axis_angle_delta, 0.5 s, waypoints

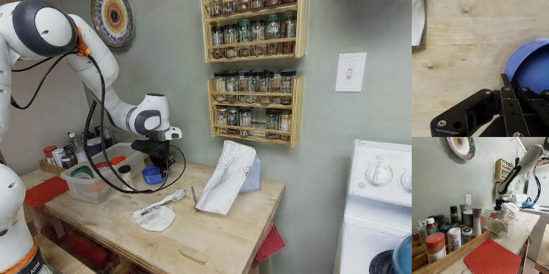R 549 57 40, 0 10 -99, 1 99 10, 4. Camera -72 -591 524, 78 52 -35, 52 -85 -8

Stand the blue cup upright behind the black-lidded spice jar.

position: 0.1 0.1 0.0; rotation: 0.89 -0.45 -0.06 0.2; gripper: 2.6
